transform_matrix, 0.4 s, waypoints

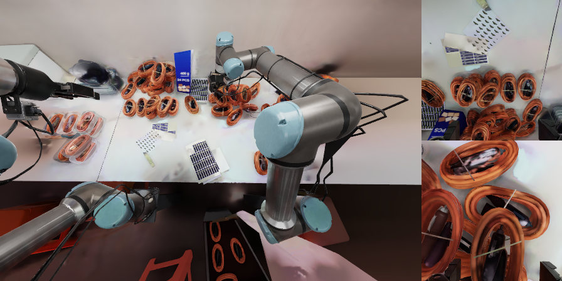R 670 -48 125, 0 0 -100, -45 89 0, 88. L 373 444 424, 48 0 -88, 1 100 0, 88. Camera 74 5 758, 38 1 -93, 1 -100 -1
right matrix: -0.893 -0.451 -0.005 0.670 -0.451 0.893 -0.005 -0.048 0.006 -0.002 -1.000 0.125; gripper: 0.088
left matrix: -0.875 0.009 0.483 0.373 0.009 1.000 -0.002 0.444 -0.483 0.002 -0.876 0.424; gripper: 0.088

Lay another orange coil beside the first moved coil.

right matrix: -0.912 -0.411 -0.005 0.676 -0.411 0.912 -0.005 -0.044 0.007 -0.002 -1.000 0.067
